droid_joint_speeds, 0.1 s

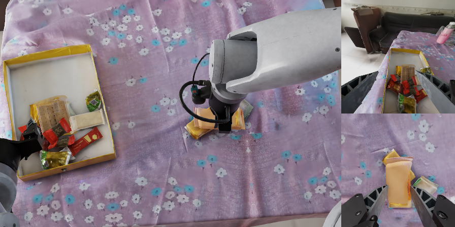R joints 16 -37 -54 -108 73 47 10, 327 -241 47, -1 0 -100, 88 -48 -1, 42. L joints 98 -56 -82 -126 -52 51 28, 452 186 168, 80 -15 -58, -16 -99 4, 83. Camera 100 2 825, 34 -17 -93, -44 -90 0

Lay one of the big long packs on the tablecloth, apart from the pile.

[0.19, -0.31, -0.05, -0.31, 0.84, 0.03, -0.59, 0.55, 0.00, 0.00, 0.00, 0.00, 0.00, 0.00, 0.00, 0.00]
